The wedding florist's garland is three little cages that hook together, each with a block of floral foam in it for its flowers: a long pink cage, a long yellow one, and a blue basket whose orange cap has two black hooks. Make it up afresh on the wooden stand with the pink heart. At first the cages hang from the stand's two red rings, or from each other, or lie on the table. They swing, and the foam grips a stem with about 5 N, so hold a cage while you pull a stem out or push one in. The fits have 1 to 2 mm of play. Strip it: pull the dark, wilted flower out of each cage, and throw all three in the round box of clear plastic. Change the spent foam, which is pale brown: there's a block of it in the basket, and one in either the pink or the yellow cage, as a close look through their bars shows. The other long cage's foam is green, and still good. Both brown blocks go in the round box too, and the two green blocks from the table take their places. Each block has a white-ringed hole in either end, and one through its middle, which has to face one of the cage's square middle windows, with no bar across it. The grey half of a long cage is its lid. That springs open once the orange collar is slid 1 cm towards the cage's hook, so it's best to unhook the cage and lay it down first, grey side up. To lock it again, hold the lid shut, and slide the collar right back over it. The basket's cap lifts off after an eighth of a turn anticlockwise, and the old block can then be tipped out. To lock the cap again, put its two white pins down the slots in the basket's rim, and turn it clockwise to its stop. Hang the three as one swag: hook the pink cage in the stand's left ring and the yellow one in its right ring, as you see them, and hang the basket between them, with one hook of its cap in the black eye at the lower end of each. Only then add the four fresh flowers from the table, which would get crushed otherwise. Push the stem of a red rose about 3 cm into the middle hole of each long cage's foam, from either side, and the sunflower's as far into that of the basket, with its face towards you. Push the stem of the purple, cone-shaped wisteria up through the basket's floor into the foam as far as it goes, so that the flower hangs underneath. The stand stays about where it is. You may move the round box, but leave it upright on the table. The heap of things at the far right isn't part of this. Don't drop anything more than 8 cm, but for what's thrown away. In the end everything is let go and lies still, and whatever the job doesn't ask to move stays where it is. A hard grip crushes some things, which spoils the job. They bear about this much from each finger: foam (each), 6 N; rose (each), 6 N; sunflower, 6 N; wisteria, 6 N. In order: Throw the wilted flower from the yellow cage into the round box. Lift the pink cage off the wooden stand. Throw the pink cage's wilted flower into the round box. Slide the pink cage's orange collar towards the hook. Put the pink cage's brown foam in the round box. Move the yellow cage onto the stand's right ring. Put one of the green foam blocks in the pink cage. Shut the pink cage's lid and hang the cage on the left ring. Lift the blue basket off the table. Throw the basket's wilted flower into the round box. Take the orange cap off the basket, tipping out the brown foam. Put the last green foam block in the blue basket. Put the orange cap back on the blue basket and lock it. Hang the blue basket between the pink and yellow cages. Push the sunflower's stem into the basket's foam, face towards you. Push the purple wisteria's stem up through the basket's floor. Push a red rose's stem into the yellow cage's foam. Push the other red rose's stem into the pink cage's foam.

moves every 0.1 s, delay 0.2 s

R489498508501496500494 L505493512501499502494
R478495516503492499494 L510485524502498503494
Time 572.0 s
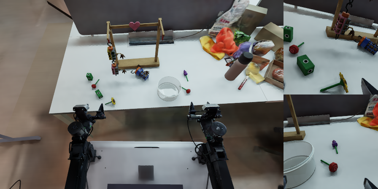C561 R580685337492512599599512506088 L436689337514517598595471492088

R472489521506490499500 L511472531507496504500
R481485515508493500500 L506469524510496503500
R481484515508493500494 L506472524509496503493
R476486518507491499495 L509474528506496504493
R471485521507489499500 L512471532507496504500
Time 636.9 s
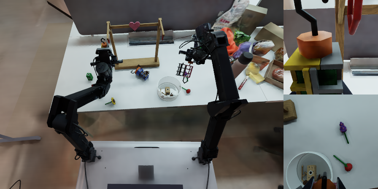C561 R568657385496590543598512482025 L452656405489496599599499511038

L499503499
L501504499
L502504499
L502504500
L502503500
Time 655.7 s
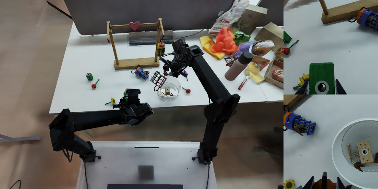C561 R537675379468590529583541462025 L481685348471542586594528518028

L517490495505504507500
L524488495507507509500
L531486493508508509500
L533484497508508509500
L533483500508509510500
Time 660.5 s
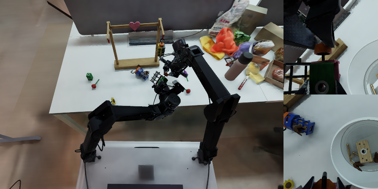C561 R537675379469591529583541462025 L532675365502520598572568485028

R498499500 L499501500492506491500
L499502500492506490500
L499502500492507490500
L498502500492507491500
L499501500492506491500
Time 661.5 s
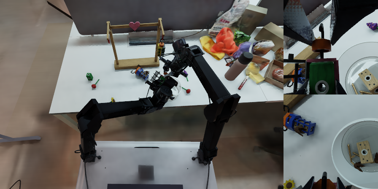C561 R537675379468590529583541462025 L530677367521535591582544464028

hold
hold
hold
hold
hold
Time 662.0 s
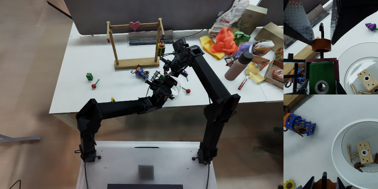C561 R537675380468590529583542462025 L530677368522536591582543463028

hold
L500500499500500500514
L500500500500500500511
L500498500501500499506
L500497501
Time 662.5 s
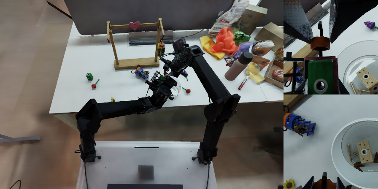C561 R537675379468590529583541462025 L530677367523537590582543462033

L500497501
L500497501
L500497501
L499498501
L500490494
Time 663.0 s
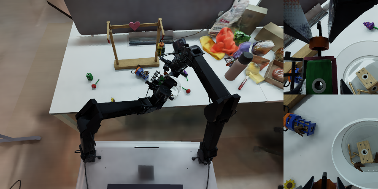C561 R537675379468590529582542462025 L530677367523536590582542462039

L502481487
L503476482499500500500
L504476481
R498499501503493502490 L494481483494502496500
R495498501507486503490 L487485483489505491500
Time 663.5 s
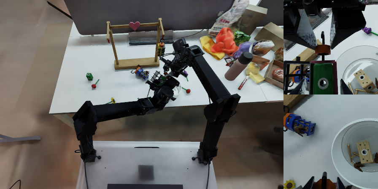C561 R537675379468590529582541461025 L531670362524536590582542462039

R492496501510481505490 L482488486486507487507
R491494503512480506490 L481494489485507487507
R490493503512479506490 L480500493485508488507
R490494502512479506490 L479503495485508488500
R491494501511479506490 L479505498485509487506
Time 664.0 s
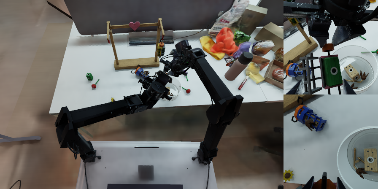C561 R535675380457585531586549484025 L524661356537544582585521451046

R491493501512480506490 L480507501486509487500
R493495501508486504490 L482509504486509487505
R495496500504493502490 L482510506486508486500
R497497500502497501490 L486512508486509485506
R497498500 L488512510486509485500
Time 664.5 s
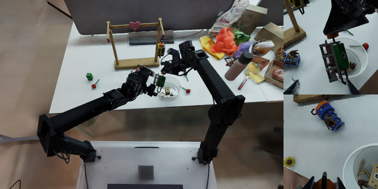C561 R532673381444577529582555513025 L511663358554550568581492442053

R498498500 L492514512486510486506
R498498500 L495516513486510486500
R498498500 L500519512487509486500
R498499500 L504516510488508487500
L506511508491507490500
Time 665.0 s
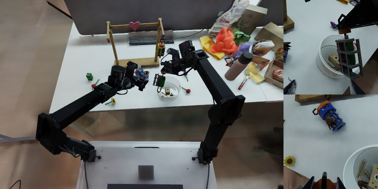C561 R532673381443577529582555515025 L504669365571548551570462439061

L506508506493506492500
L508505505495505493500
L508504504495505494500
L507504504496504495500
L506504504496504495500
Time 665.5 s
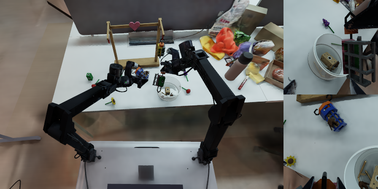C561 R532673381442576529582556515025 L505675370580544541560446441061

L506504504496504495500
L505504503496504495500
L504502501497503496500
L504500499498502498500
L503500499
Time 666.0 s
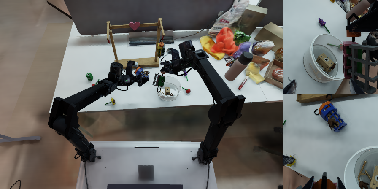C561 R531673381442576529582556515025 L507677372584541537555439443061

L503500498
L503501498
L503501498
L502501498
L501501499
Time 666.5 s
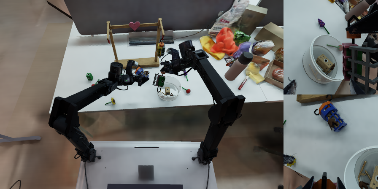C561 R531673381442576529582556515025 L507677373584540536554438443061

hold
hold
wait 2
L506501497
L512501494
L515498493
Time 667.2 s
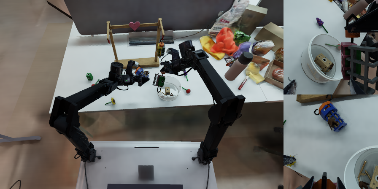C561 R531673381442576529582556515025 L508677372585540535553438443061

L513496493
L512494493
L512492493
L513492492
L516493491
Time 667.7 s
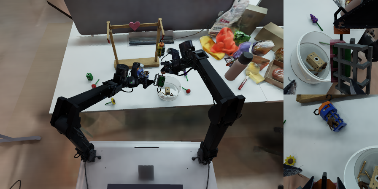C561 R532673381442576529582556515025 L514677368585541534553437443061

L517497493
L517499496
L517504500
L516507502
L509505503
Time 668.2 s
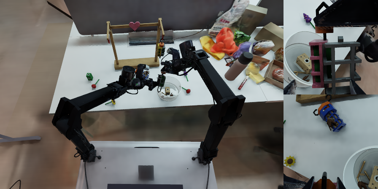C561 R532673381442576529582556515025 L522676365585541534553437443061

L506506504
L506507505
L506508506
L503506505
L503504505502498500485
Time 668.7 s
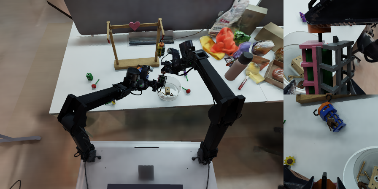C561 R532673381443576530582556516025 L527679365585540533552437442061

L505503504502498500485
L505504505501498501491
L505505506501497501500
L503503504
L502501503501498500460
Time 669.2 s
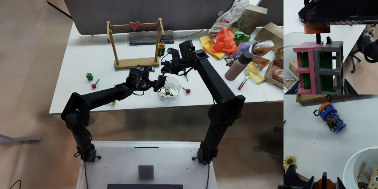C561 R532673381442576530582555516025 L529681366586540533552438441047

L499500504501498500460
L499500504501498500463
L499500503501498500463
L498499504501498500463
L499499504
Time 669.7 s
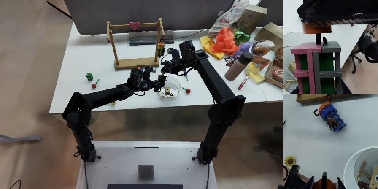C561 R532673381442576529582556515025 L530682366585540534552438442038

L499500503
L499499502
L499499502
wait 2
R499503496
R498505493
R498504494
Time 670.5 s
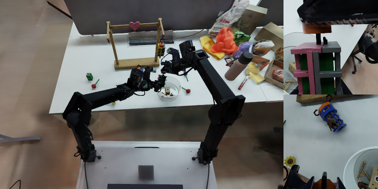C561 R532673381442576530582556516025 L530682366585540534552438441038

R497504494
R497505493
R497505492
R497504494
R497504495
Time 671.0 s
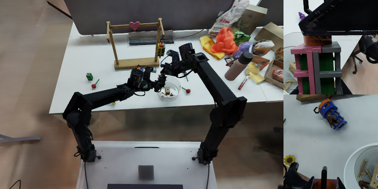C561 R531674379442576530581556516025 L531682366585540534553439441038

R497504495
R498503496
R498501498
R498501498
R498502498
R498502498
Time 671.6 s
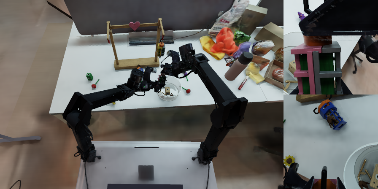C561 R532674379442576531582556516025 L531682366585540534552439441038

R498502497
R498502497
R498502497
R498502497
R499502498
R499502498
R499502498
R499501498
R499501498
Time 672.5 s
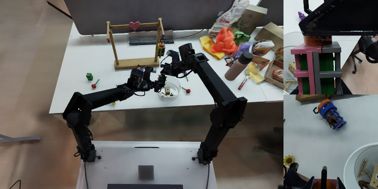C561 R531674379443576531582555516025 L530682366585540534552438441038

R499501498
R499501498
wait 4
R499500499499500501520
R499500499499500501520
R500500499499500501516
R506499506 L503498497
R506500506 L503498498
R505500505 L502498497
R504500505 L502498497
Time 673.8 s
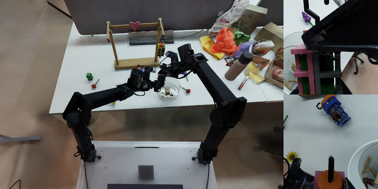C561 R530674377441576528580557516043 L530683366584541536554439443038

R503500504 L502499497
R502500504 L502500496
R507491507 L502501496
R513482511 L502501496
R515475512 L501503495
